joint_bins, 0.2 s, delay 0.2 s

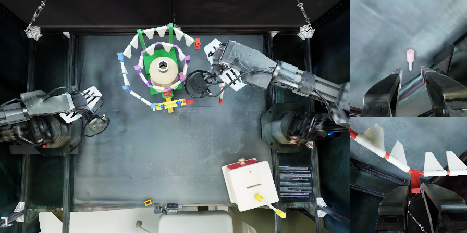R joints -25 4 -1 -13 96 -58, 185 -177 230, 14 -23 -96, 83 56 -1, 12. L joints 23 -22 58 11 58 66, 106 328 65, 11 11 -99, -65 76 1, 28. Camera -20 6 857, 9 -2 -100, -1 -100 2

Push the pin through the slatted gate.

128 130 127 128 127 128 0 128 128 128 128 128 128 118
